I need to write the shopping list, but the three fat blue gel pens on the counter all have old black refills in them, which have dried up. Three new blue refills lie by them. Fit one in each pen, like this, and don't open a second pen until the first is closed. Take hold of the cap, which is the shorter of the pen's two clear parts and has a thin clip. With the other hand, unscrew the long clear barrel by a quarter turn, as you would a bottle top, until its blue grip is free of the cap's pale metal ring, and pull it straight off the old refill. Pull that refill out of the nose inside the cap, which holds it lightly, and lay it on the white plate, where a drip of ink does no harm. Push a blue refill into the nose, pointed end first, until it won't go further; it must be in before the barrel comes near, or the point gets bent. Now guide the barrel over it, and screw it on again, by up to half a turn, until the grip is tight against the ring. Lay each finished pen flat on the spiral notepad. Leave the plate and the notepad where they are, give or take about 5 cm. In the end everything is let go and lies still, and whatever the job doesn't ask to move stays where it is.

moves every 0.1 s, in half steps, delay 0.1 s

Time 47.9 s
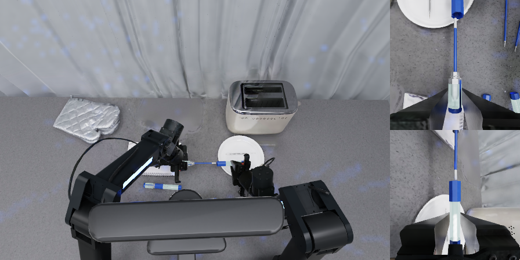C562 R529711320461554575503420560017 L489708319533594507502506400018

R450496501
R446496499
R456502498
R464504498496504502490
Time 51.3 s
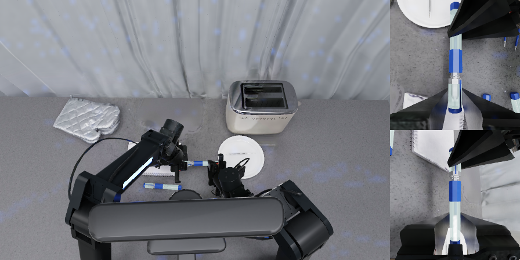C562 R508710320462554575505420560017 L489708319533594507502506400018

R490498497
R488498499
R486498499
R488498499
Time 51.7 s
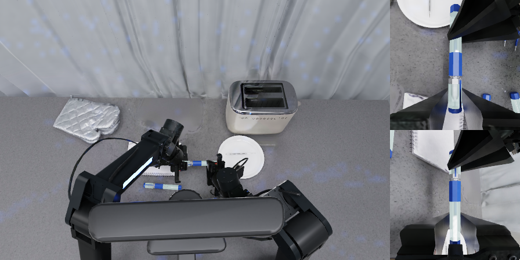C562 R507710320462555575505420560017 L489708319533594507503506400018

R492498498
R494498498
R494498500
R492498500
R494498500
R494498500
R496498500
R496498500
R496498500
R496498500
R496498498
R496498498
R496498498
R496498500
R496498500
R496498500486498501490 L502500500516500501490
R496500500470498500490 L502500500530502502490
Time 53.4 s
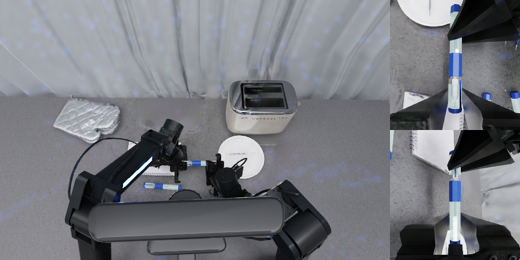C562 R506710320462556574504421561017 L489709319533594507503507400018

R500496502462498500490 L504494504542504502490
R504496502460498500490 L506494506544504500490
R504498500458498500490 L508494506544504500490
R504498502458500500490 L508494506544504500490
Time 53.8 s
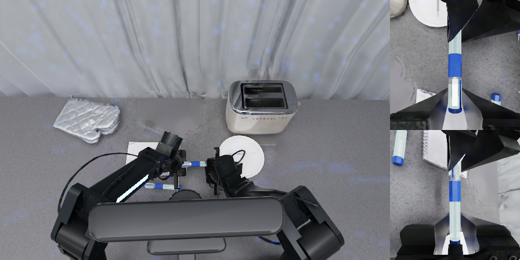C562 R506711320461574555501441581017 L488709319532589532502533406018

R504496502460500498490 L506494506544506500490
R504498502460500498490 L506494504544506502490
R502500500458500500490 L506496502544506502490
R504498500458500500490 L506494502544506502490
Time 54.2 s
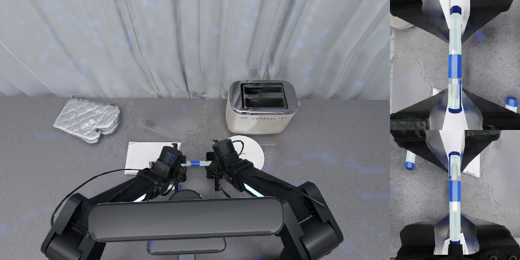C562 R505710320461585536499460592017 L488709320532579552500555416018

R504498500458500500490 L506494502544506502490
R504498500458500498490 L506494502544506502490
R506500500458498496490 L506496500542506502490
R508498500458500498490 L506496498542506502490
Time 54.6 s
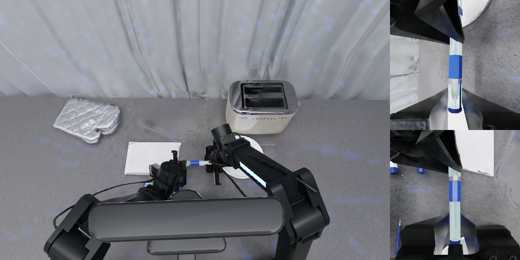C562 R505711319462592508496490599017 L488709320532561573497577436018

R508496500474502501490 L508494498528506501490
R506496498486506501490 L508494498514504503490
R506496498494506500515 L506496498506504502490
R506500500494506500515 L504498496
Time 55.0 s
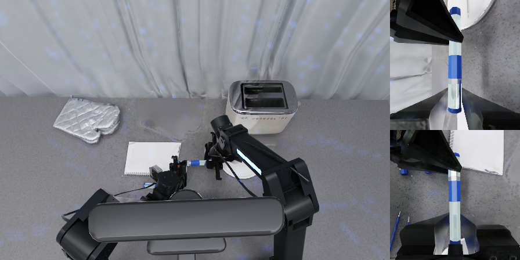C562 R505710320461592499495499600018 L489708320533552579497584445019

R506500498496504500513 L504498496
R516508499496504492500 L498496502
R518508499496504492500 L496496504
R514506499498502494500 L496496504
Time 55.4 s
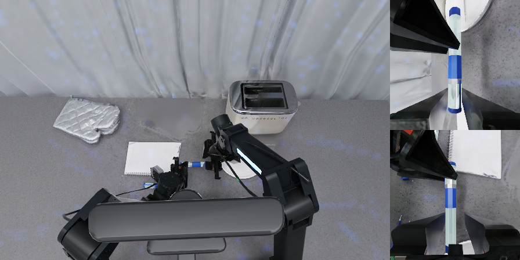C562 R504709320459591498496500600031 L490709319534553578495584446019

R512506499 L498496502
R530490500 L498498502
R546472500 L496498502
R564464497506500498500 L475502513488498499490
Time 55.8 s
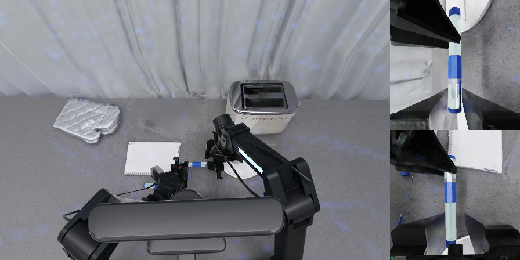C562 R509708320461592498498501600031 L490709319534552578495584446019

R570466494512498499500 L457510520476498499490
R552478493510496499500 L459510518476498499490
R552482493512496501500 L461516512472500499490
R561482491514496501500 L453518516468502496490
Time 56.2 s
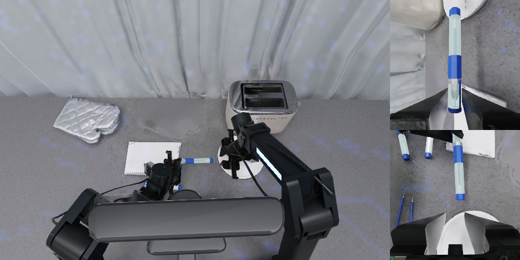C562 R520704319462593503499496600031 L483710323533561572497577437019

R554480495512496501500 L457514514472500497490
R524486499508496500500 L455516512468502496490
R500494498504496502500 L449516517462502496490
R496496500 L433520523458500496490
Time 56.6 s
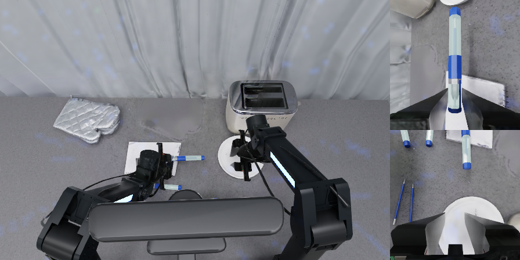C562 R528702318463593508498491600031 L472711329534573559500563422019

R496494500 L431528514454500496490
R496494500 L433530511452502496490
R496494500 L435528513452502496490
R496494500 L435526511452502496490
